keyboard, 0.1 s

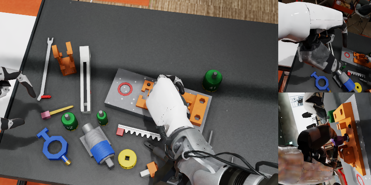R 81 704 299, 41 71 57, -80 -1 59, 12, tips 10 90 180, 0 117 180, -11 82 116, -28 85 117, -46 87 119. L -193 549 216, 75 65 -13, -36 23 -91, 40, tips 6 -73 186, -4 -131 182, -16 -84 118, -33 -83 117, -51 -87 118. Camera 765, 0 91 41, 100 0 0

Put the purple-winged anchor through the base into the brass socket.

R> w1 e4 x12 L> x1
